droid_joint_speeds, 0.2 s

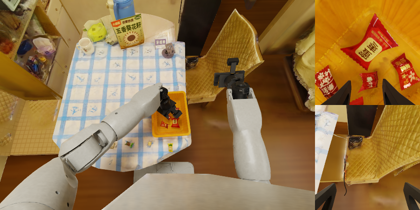R joints 5 -8 -1 98 1 -41 0, 601 -292 239, 79 -10 -61, -1 -99 15, 89. L joints 25 18 -58 -65 -35 -12 71, 438 -15 45, -30 -29 -91, -71 70 1, 40. Torso joints -111. Base. Head 0 69. Camera 159 58 932, 36 0 -93, 1 -100 0

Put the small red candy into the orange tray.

[0.00, 0.00, 0.00, 0.00, 0.00, 0.00, 0.00, 0.01, 0.00, 0.31, -0.01, -0.92, -0.27, 0.67, 0.33, 0.55, 0.000, 0.000, 0.000, 0.00, 0.00, 0.00]
